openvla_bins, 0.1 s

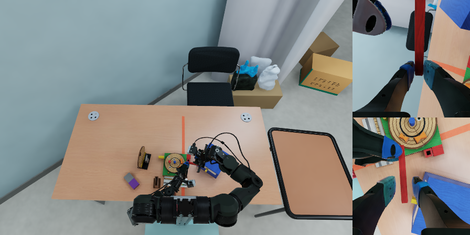R 109 244 1137, -42 36 83, 35 -78 52, 18. L 65 274 1180, 51 -74 45, 16 59 79, 9. Camera 1320, 0 -51 -86

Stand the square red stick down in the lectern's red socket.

128 130 127 130 120 153 60 128 131 135 120 132 137 0
